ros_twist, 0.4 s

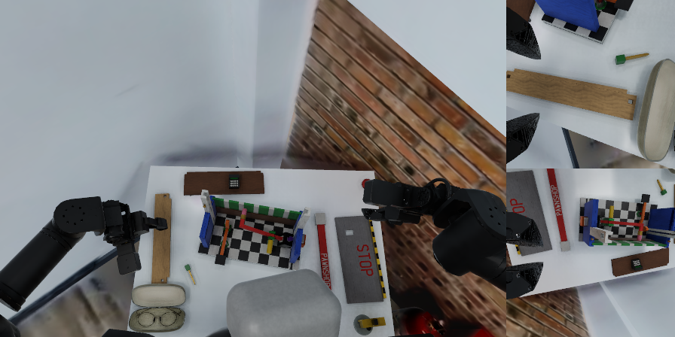R 381 -246 364, 29 28 -92, 96 -15 25, 19. L 366 340 121, 13 -14 -98, -25 95 -17, 71. Camera 75 47 1248, 41 -1 -91, 1 -100 2

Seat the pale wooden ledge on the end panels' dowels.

right_twist: {linear: {x: -0.032, y: -0.110, z: -0.016}, angular: {x: 0.01, y: -0.07, z: 0.00}}
right_gripper: {position: 0.020}
left_twist: {linear: {x: 0.011, y: -0.009, z: -0.078}, angular: {x: 0.20, y: 0.14, z: -0.22}}
left_gripper: {position: 0.071}
